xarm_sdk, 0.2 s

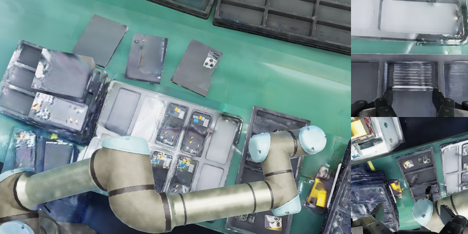R 374 -327 422, 47 0 -88, -2 100 -1, 88. L 669 -187 37, -7 20 -98, 94 33 0, 64. Camera 295 -78 1383, 22 15 -96, 58 -82 0
right.set_servo_cartesian([373.6, -327.3, 421.8, -179.5, 27.8, -178.7])
right.set_gripper_position(850)
left.set_servo_cartesian([668.5, -187.5, 36.5, -179.9, -12.1, 109.5])
left.set_gripper_position(618)

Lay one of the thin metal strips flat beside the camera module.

left.set_servo_cartesian([682.3, -143.9, 67.3, -179.6, -5.5, 108.4])
left.set_gripper_position(525)
